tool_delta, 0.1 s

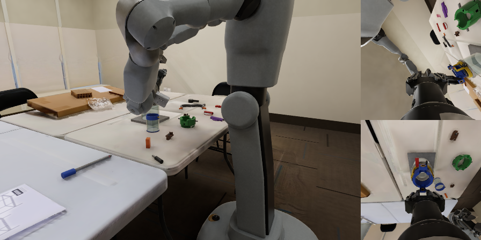R -193 211 1179, -27 87 -42, 84 0 -54, 26. L -73 100 1090, 24 -23 94, -46 83 32, 22. Camera 371, 0 29 96, 100 0 0

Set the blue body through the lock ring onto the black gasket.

R502500503500500500474 L500500500500500500501
